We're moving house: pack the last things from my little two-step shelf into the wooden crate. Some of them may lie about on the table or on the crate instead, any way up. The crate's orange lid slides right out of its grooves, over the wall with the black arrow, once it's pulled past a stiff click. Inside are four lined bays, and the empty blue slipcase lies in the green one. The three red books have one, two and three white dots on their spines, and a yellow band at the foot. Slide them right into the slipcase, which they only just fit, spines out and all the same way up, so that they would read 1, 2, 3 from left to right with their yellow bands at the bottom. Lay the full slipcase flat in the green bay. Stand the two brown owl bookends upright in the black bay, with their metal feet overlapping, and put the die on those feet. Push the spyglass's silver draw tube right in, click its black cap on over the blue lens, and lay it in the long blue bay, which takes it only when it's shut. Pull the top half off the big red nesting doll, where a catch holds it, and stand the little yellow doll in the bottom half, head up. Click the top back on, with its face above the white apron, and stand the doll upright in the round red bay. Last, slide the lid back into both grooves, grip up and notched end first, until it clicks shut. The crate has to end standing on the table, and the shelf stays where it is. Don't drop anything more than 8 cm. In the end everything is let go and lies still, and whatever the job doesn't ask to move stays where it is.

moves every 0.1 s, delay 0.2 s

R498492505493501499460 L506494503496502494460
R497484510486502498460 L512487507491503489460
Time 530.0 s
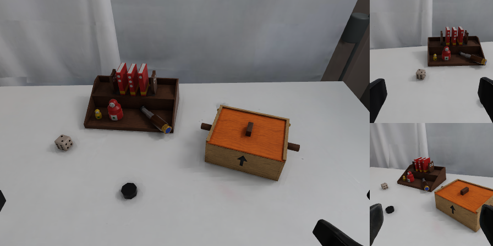C543 R544569287448512585585514550100 L425572293509518598600502491100

R493473523477505496460 L522479515485504481460
R490467534472507496466 L530474521482505475469
R486471546469510496478 L537475529479505472482
R485478554468512496492 L541477534477504472494
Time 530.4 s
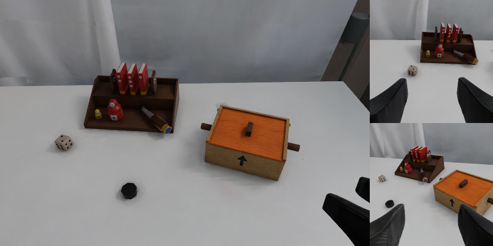C543 R542565291451530582587518545048 L428568296514527595599489489048

R485491562469514494500 L545481540477503472500
R484501567470514492500 L549484544477503472500
R487515569471516492500 L553492548476502472500
R489524569472517492500 L556498551476502473500
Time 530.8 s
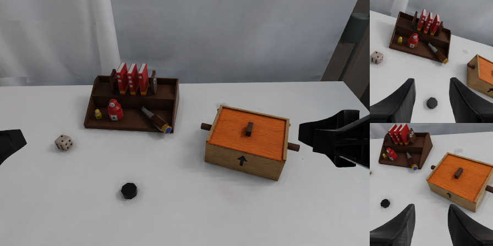C543 R535558312466564569594527522033 L443560309530545584588453494036

R493536566474518491500 L558507551476501475500
R495540562477518491500 L558512550477500477500
R499546556479518490500 L558520548477499478500
R502550552480518490500 L557523546478498479500
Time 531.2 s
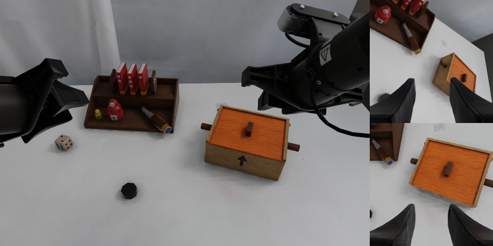C543 R531570334485586549598520496033 L461562327545557569571431511036

R505548542483516491500 L557529543479497480500
R506546534486514492500 L557533541479497480500
R507536524490511493500 L555539538479496481500
R507528519493509494500 L554542535480496482500
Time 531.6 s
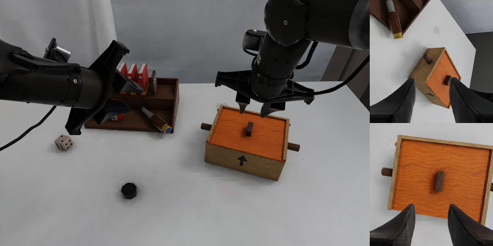C543 R530585347499595533597508478033 L476571342554561558556422529036

R506514511496506496500 L552546531481496484500
R506504506499504498500 L551548527481496484500
R505498503 L545545521483496486500
R504497503 L540541516485496488500
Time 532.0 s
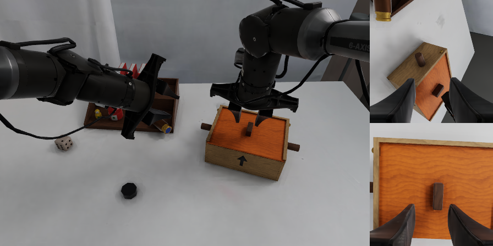C543 R531595352507597524595501469033 L491586355561562549539423550036

R504497503 L532533510488497490500
R504497503 L526526507491497492500
R504497503 L518514502494499494500
R503498502 L512504500497500496500
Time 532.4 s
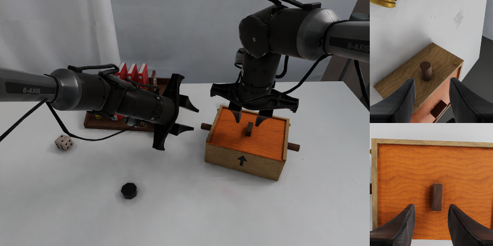C543 R531595353507597524595501468033 L502603361566562543525429565036

L508498498
L507497497
L507497497
L507497497
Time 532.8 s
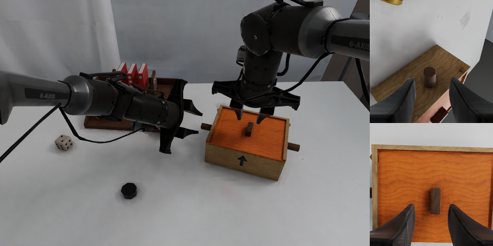C543 R532595353508596525595501468033 L504604362566562542523430567036

L506498497
L504499498
L502500499
hold
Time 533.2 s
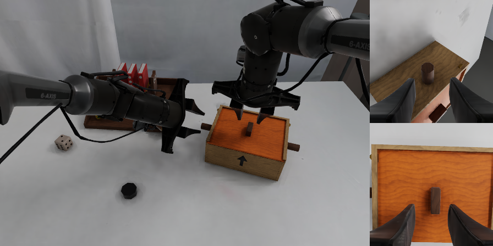C543 R532595353508596525595501468033 L505604361567561541523429567036

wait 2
R502508502 L503505505502499501500
R504517505 L505509510503499501500
R504523505 L508514512503499502500
R503527505 L508516512502499502500
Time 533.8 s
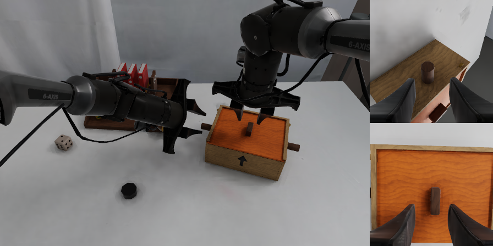C543 R533596354508597524595500467033 L507605362568561541523429567036

R502525504 L507515510
R501523504 L506514508
R500515502 L503508507
R500509501 L500504505
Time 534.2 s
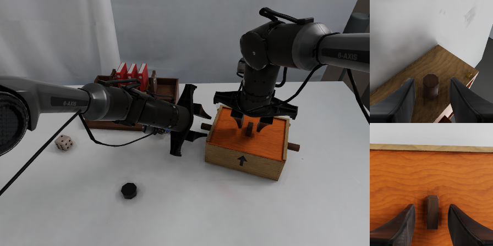C543 R534603355509597524594500467033 L510610364568561541523429567036

R500504500 L498501504
R500503500 L497500504
R500502500501500500500 L499499502501499500500
R501500500500500499500 L500499500
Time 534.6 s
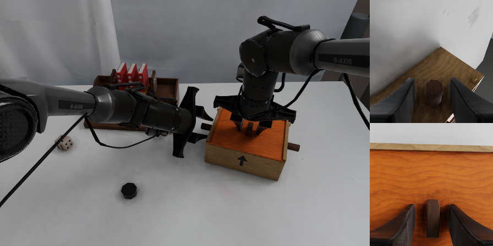C543 R534605355509597524595500467033 L511611364568561541523429567036

R501500500500500499467 L500499500500500500463
R500500499500500500467 L499500500500500500463
R500500499500500500482 L499500500500500500478
R499500498500500500490 L499500500500500501484
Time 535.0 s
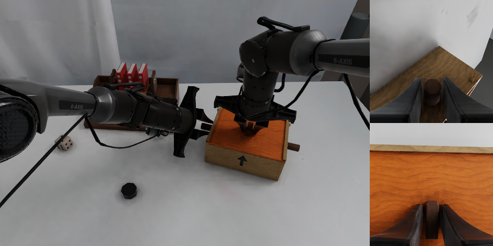C543 R534605355509597524594499467015 L511611364568560542522429567019

R499500499500500500490 L499500500500500500484
R499500499500500500490 L499500500500500500484
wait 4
R498502494497500499490 L495498506500497500490
R496503489494499499490 L491496512500494499490
R495505484493499499490 L488495516500492499490
R494506480492499498490 L486493519501490499490
R494507476491500498490 L485492520501489499490
R493508473491500498490 L484491522501489499490
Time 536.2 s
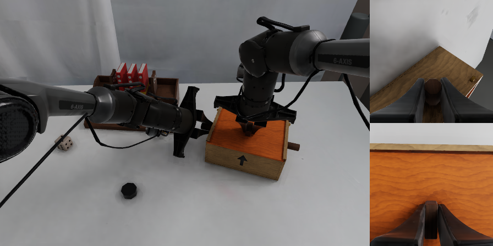C543 R534605355509597524594499467012 L511611364568561542523429567016

R492506470493499498490 L489494516501492499490
R490504469495499499490 L494496510500495499490
R490502470497499500490 L498498504500498500490
R491500474500499500490 L502500498500501500490
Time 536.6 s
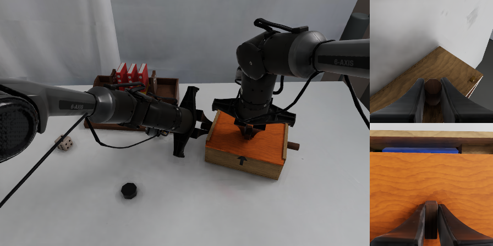C543 R533605351510597523594498466012 L511611365568561542522429567016

R490501472
R489501470
R489501469
R489501468 L499499502
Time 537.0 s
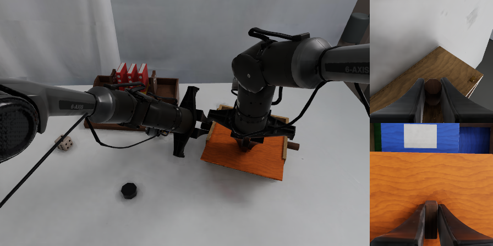C543 R530605342510597522594498467012 L511611365568561542523429567016

R490501467 L499500501
R490501467
R490500468
R489500468
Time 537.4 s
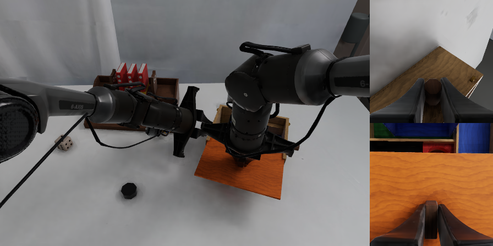C543 R526605332510597523594498467012 L511611365568561542523429566016

R491499476 L500500499
R494498484500500500490 L502501497500501500490
R497496493 L501501498
R499495499
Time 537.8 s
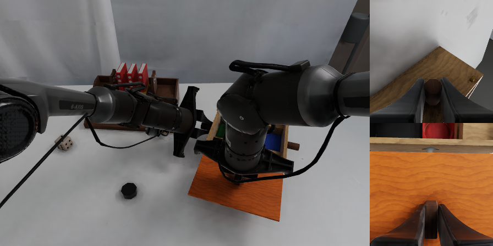C543 R523606322510597522594497467012 L511611365568561542523429566016

R499496501
R499496501
R499496501
R499496501
R499497501
R500497501
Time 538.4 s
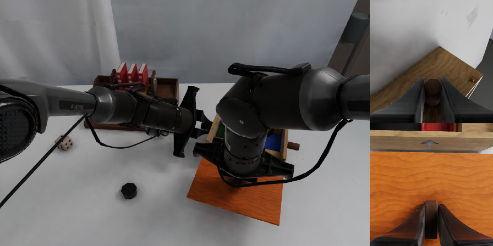C543 R523605321510597522594498467012 L511611365568561542523429566016

R500498501
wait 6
R506507487 L500500499500501500516
R513514473 L500500499500501500516
R520523458 L493491496500500500513
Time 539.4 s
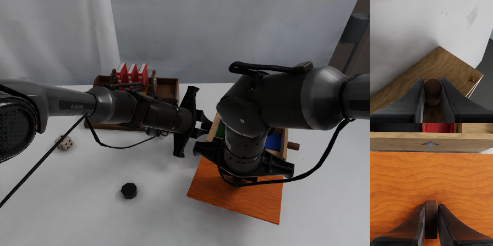C543 R523605321510597523594498467012 L511611365568561542523429566018

R522528451499500500490 L486481495
R520527454 L477473491502499503500
R517525460 L470469490504498506500
R512522472499500502490 L456474488509497515500
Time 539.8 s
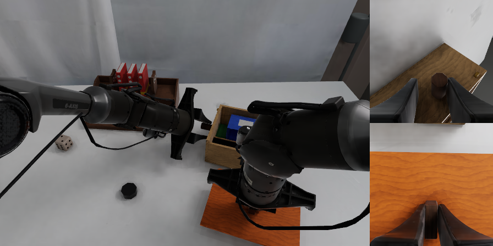C543 R530612306511597522595497467012 L508608362568561541523430567031

R508520480 L443480488514496523500
R504518488 L439490502519495528491
R502517493 L440496515523495530491
R502517495 L447500528525496530494
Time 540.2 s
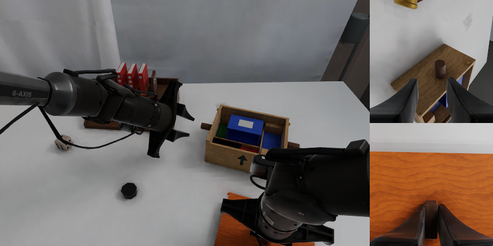C543 R533617300510597522595498468012 L496602356557568546534429562029

R502519495 L452502535526497530500
R503516494 L458499540527499529500
R503511494 L461499542527500530500
R504508494 L465499540527500530500
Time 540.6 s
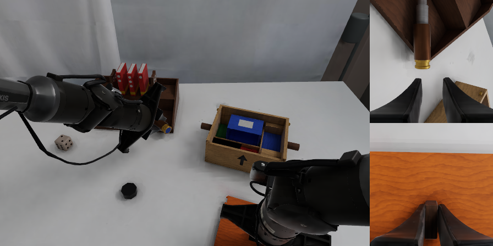C543 R533620300508597524595500468012 L480603362534569564556430545022

R504508494 L468495539527501531500
R504508494 L474489537528502530500
R504507494 L478484534528503530500
R503506495 L484479532529504529500
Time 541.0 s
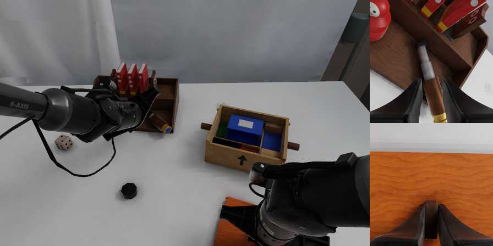C543 R533621299508597524595500468012 L468605374513556582580445525022

R502503497 L489475530530505528500
R501502498 L494471526530505527500
R501502499 L498469522531506526500
R501501499 L502469517529506523500
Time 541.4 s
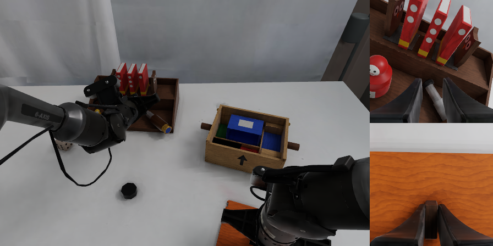C543 R534622299509597523595499467012 L464602381505538592593465509022

L505471512527506521500
R501501499 L507474508524505517500
L508476505521504513500
L506481504515503507500
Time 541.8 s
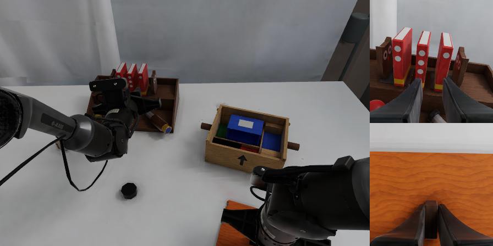C543 R534622299509597523595499467012 L464597386506514599599490496022

L504484503510502503500
L503487503506501501500
L502489503505500500500
L502489503505500500500
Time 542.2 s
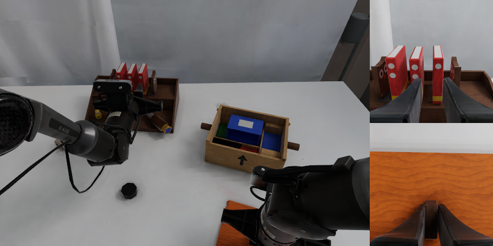C543 R534622299509597523595499467012 L465594386508504600600499492022

L502489503505501500500
L501492502504500500500
L501495501
L501498501
